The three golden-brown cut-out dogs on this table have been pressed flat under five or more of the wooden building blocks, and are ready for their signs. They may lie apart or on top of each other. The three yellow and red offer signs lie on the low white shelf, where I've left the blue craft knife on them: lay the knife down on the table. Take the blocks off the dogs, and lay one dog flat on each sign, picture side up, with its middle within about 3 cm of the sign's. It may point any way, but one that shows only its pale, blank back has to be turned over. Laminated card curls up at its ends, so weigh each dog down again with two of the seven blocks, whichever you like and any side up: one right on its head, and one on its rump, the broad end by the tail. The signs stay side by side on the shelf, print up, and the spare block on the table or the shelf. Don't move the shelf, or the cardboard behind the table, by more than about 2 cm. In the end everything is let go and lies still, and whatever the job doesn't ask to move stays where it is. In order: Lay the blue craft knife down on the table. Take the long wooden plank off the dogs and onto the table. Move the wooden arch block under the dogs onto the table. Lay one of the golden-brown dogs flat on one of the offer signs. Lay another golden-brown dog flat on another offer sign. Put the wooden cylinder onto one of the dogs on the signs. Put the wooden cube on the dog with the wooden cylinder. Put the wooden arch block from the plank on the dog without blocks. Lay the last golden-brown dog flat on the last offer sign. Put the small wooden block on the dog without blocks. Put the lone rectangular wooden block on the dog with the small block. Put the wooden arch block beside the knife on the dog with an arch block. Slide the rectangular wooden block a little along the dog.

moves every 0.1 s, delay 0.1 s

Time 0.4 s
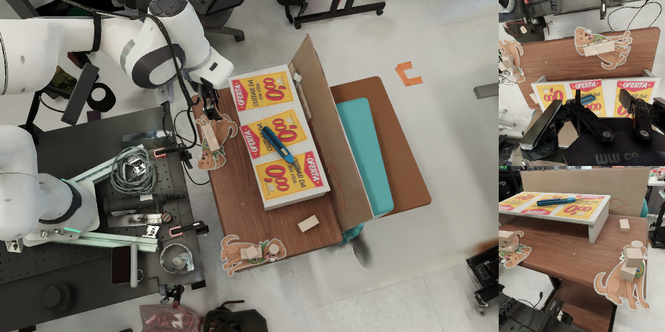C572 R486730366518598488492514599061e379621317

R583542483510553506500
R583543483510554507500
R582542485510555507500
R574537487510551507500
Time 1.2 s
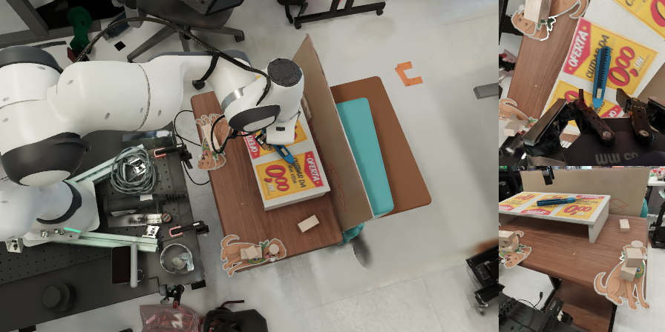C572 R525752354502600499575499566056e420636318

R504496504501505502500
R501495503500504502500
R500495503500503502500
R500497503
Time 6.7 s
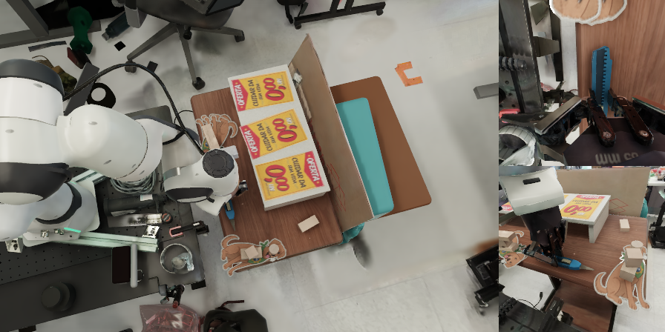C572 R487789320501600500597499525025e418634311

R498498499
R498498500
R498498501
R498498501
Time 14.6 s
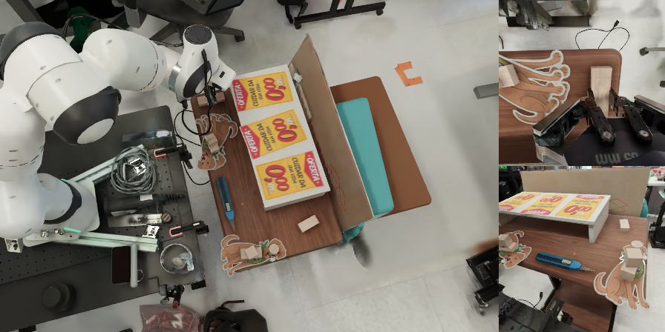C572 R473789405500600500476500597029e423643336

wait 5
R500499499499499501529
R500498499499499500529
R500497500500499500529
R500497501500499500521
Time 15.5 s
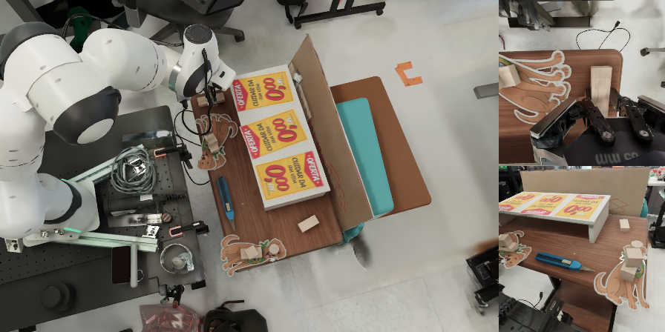C572 R473789405500600500476500597041e423643336

R500486495500500500511
R500476491
R501466469500497500531
R500460448501495501531
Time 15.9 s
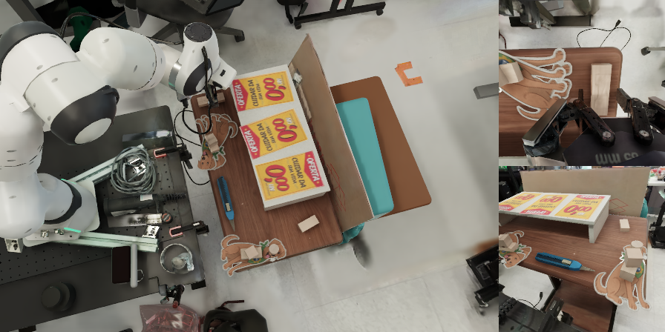C572 R474786404501600499476501597059e422642335

R498460426501493502528
R496462413501491502519
R493468409501490501510
R491473411501490500500
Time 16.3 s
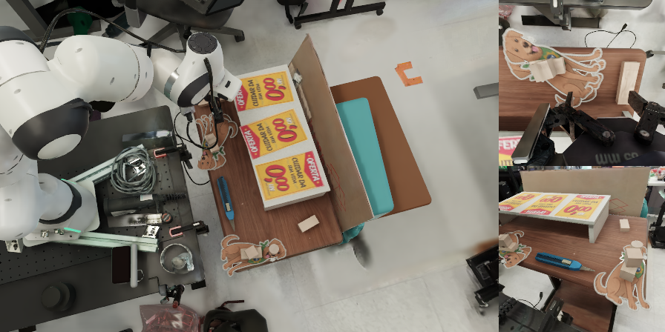C572 R478776386500600499470501595088e415634326

R489491432501493500500
R488508454501495499500
R489512478502497499500
R491511492502497499500
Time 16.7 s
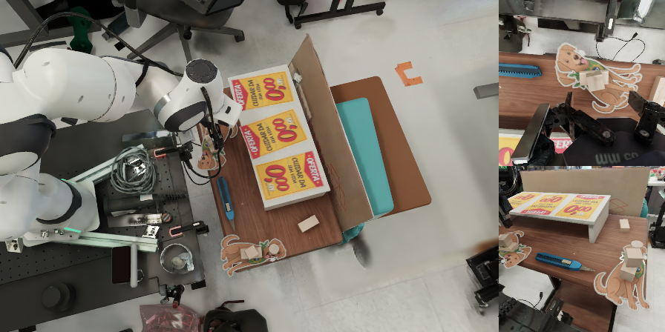C572 R477773366499600498466502594088e407628319

R496506496502497499500
R500503497502497499500
R501503498502498499500
R501503498502498499500
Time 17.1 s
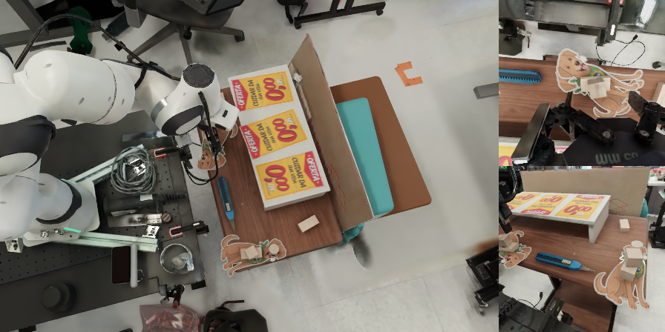C572 R475775365499600498465501594088e407628319

R500503498
R499502498
hold
hold
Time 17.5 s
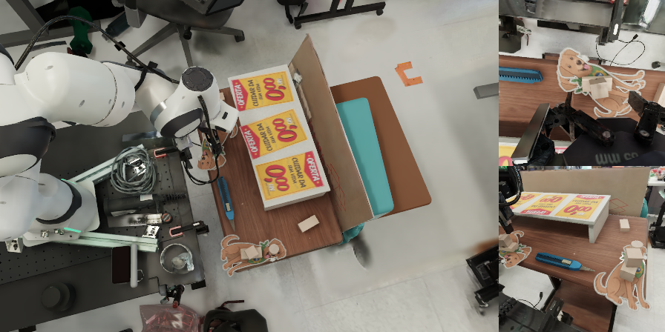C572 R475775364500600499463501593088e407628319

R499500502
R500500502
hold
hold
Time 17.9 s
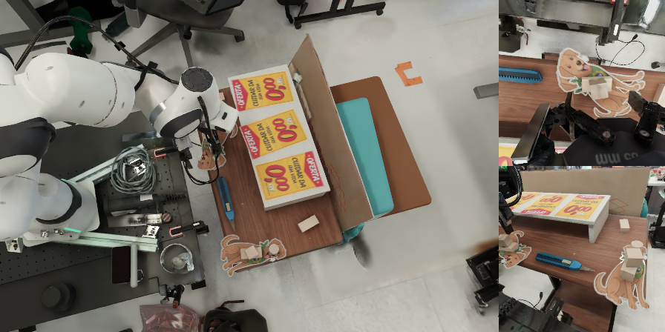C572 R475775365500600500463500593088e407628319

hold
R501510501
R501521501500499500500
R501532501
R502539499
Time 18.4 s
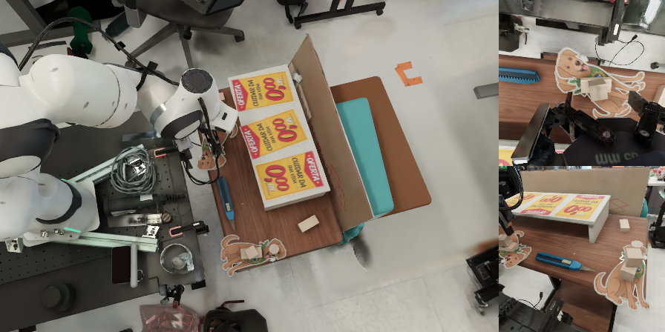C572 R475778365500600500462500592088e409629319

R503535500
R504529501
R505517503
R506508503
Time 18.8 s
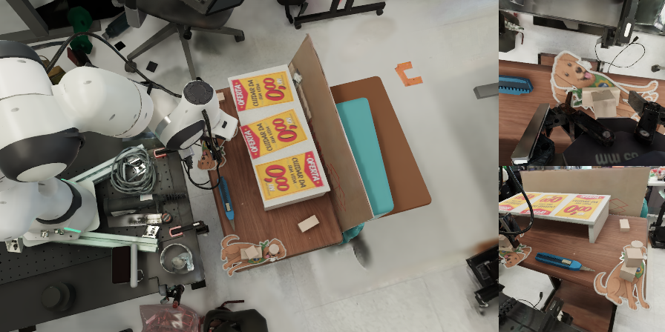C572 R474787364499600501461498592088e416633319

R507503503
R507501502
R506500501498501498460
R504501501499501499460
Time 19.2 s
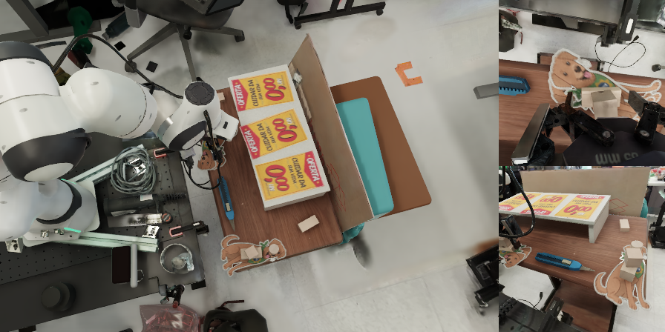C572 R475789365499600501461499592087e418634319

R502501501499501500460
R501501500499500500460
R503490495500500500460
R504480490500500500460
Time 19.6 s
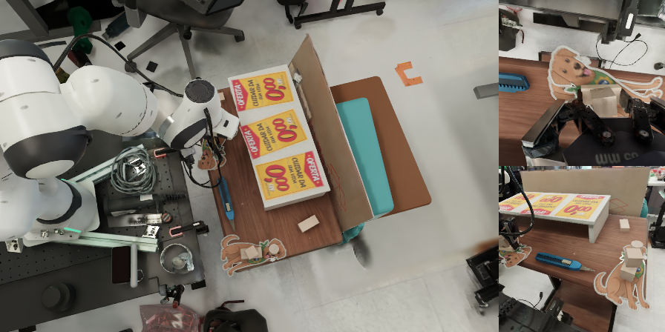C572 R476789365500600500462500592060e418634320

R516472471500503501460
R526466452500505501460
R535466437500506501490
R538469429500507501490
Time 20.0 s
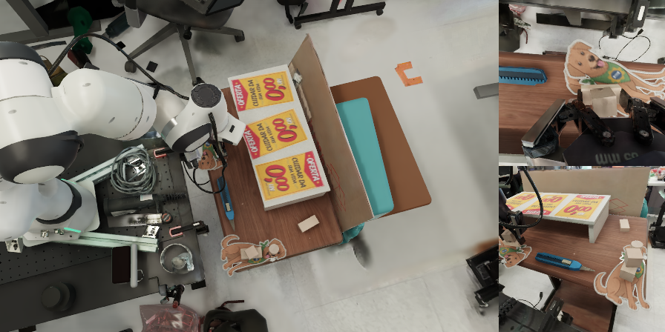C572 R482784358501600500467500594060e416633317

R535484431500507502490
R533498435500506502490
R521516457501503502490
R511531477502500503490
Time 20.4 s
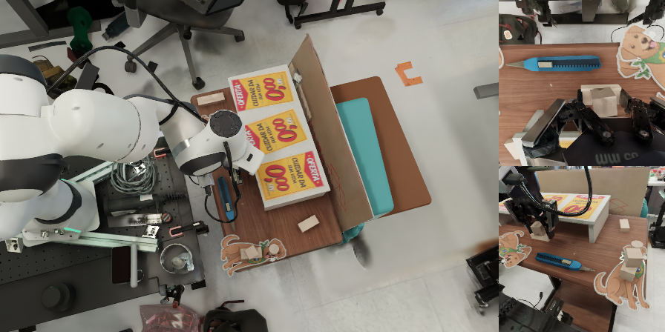C572 R494779336502600498476502597060e415632311

R503532494502498502490
R502528501502497501490
R502518502502497500490
R503510502
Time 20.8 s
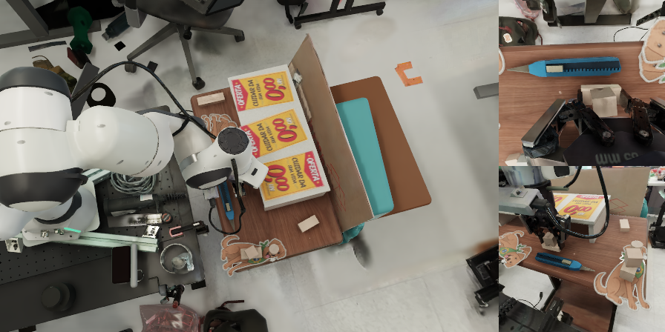C572 R495788332500600499477501597060e422636309

R503504502
R503500501
R502500501
hold
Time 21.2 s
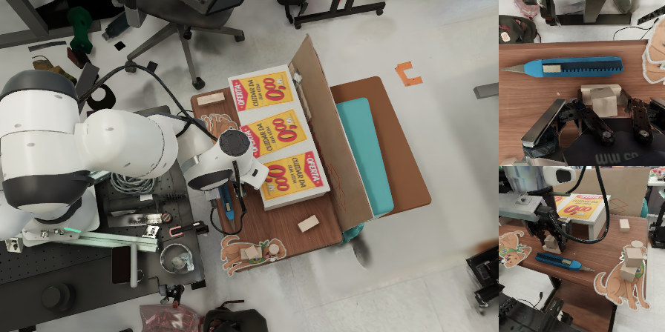C572 R495790332500600500476500597060e423638308

hold
hold
hold
hold
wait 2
